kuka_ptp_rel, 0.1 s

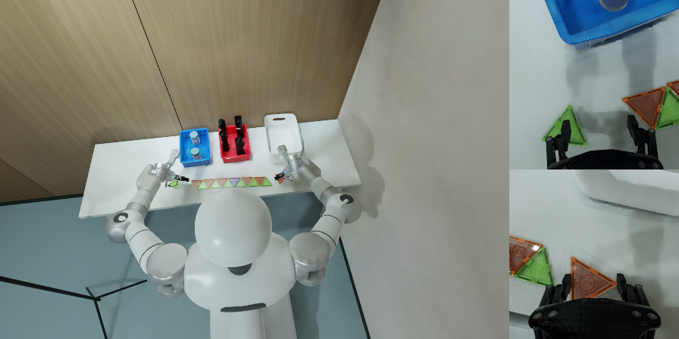R joints 66 38 -86 -59 99 52 -16, 569 -246 43, 29 11 -95, 23 -97 -5, 59. L joints -69 38 91 -49 -84 46 -7, 600 335 56, 37 -13 -92, -24 -97 4, 71. Camera -185 -44 1385, 52 -3 -85, -8 -100 -2

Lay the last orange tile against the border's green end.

R: PTP_REL {A1 0.50, A2 -0.53, A3 -0.84, A4 0.73, A5 -1.47, A6 -0.07, A7 2.63}
R: GRIP(54.4)
L: PTP_REL {A1 0.31, A2 0.17, A3 -0.64, A4 0.13, A5 -0.79, A6 0.40, A7 1.21}
L: GRIP(71.0)
